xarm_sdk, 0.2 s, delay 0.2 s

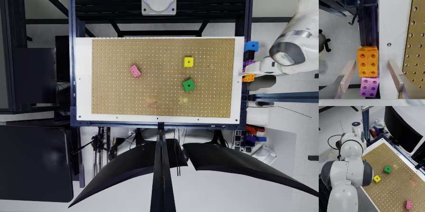R 466 559 23, -2 -1 -100, -5 -100 1, 75. Camera 624 13 694, 6 -1 -100, 0 100 -1
arm.set_servo_cartesian([466.0, 559.2, 23.4, 179.2, 0.9, -3.1])
arm.set_gripper_position(798)

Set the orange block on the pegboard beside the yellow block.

arm.set_servo_cartesian([473.6, 565.6, 17.0, 179.8, 0.2, -3.5])
arm.set_gripper_position(602)
